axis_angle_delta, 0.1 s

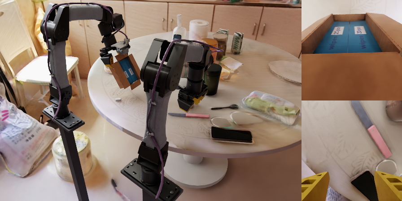R 313 -198 113, 6 7 -100, 100 -3 6, 58. L 314 223 162, 5 -36 -93, -100 -5 -3, 72. Camera -427 -637 730, 61 54 -57, 66 -75 0

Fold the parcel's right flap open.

right position: 2.3 -0.3 0.2; rotation: 0.23 -0.27 0.93 11.9; gripper: 5.3
left position: 1.6 1.8 1.0; rotation: 0.97 0.25 -0.08 6.2; gripper: 5.6
